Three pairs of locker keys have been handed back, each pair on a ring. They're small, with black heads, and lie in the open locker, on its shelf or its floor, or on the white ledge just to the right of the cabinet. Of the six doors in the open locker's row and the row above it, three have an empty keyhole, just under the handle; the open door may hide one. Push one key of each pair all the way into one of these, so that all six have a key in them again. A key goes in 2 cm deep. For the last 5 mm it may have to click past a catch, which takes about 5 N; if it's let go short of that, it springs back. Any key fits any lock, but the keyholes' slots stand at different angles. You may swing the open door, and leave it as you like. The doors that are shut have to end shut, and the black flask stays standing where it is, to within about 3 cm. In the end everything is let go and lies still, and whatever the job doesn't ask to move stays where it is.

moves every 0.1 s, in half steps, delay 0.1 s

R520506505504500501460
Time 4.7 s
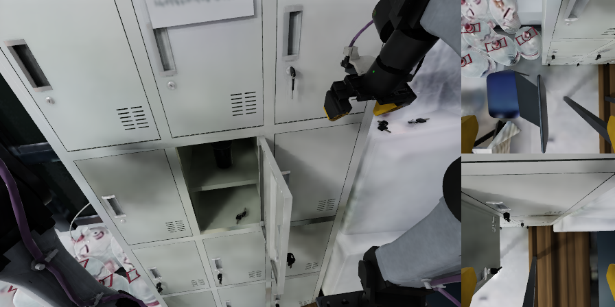C534 R568554364495588547600500510093 L374576323496589546599499511093

R539512509508500501460
R562518517514498502460
R572514522520494501479
R569508528526490500489
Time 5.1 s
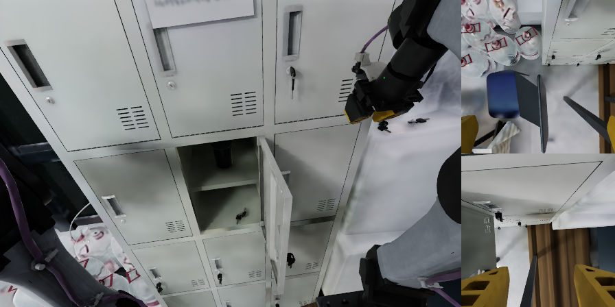C534 R578559364496588547600502504034 L374576323496589546599499511093

R566504531529486498500
R566502533531486498500
R566502535531486498500
R567508538529486498500
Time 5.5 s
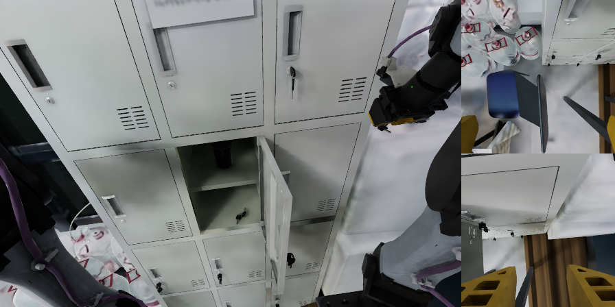C534 R589562366497584555600502503033 L374576323496589546599499511093

R571514540528484500500
R571514540526486500500
R571514538529486498500
R571512538529486498500
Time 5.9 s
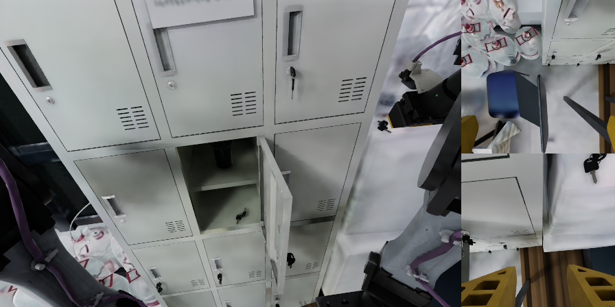C534 R604566370496577563600503504033 L374576323496589546599499511093

R572510536529486498500
R574512536529488498500
R574512536529488498500
R572510534529488498500
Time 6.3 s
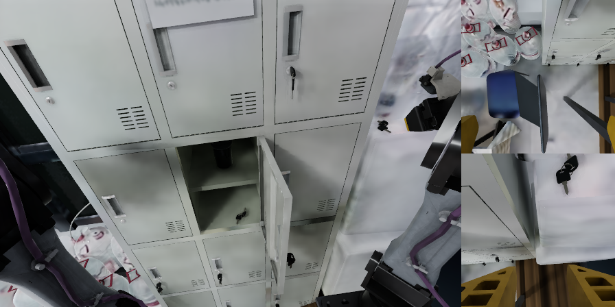C534 R615570373495572569600503504033 L374576323496589546599499511093

R576510535529490498500
R578508535529490496500
R578500535529490494500
R582492536531490494500
